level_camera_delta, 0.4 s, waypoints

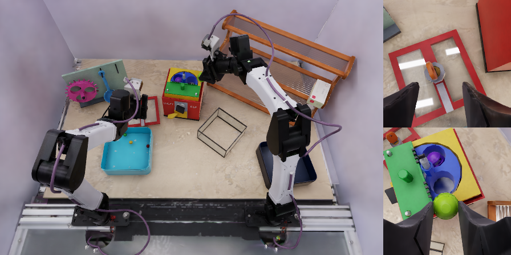R 58 748 649, -78 49 40, 48 5 88, 32. L -200 865 577, 19 50 85, 97 0 -22, 57. Camera 963, 2 88 48, 100 -2 0

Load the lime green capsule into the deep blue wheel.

R457480522511481506468 L492529501500493500499
